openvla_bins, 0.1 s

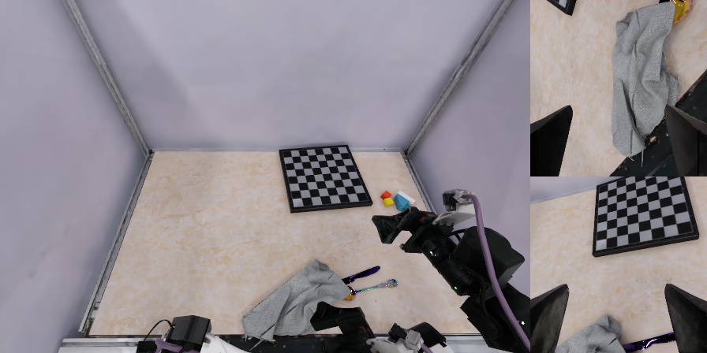R 305 103 604, -19 -58 79, 94 14 32, 88. L 150 318 554, 27 -26 93, 49 87 10, 87. Camera 835, 1 -62 -78

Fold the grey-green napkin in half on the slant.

done
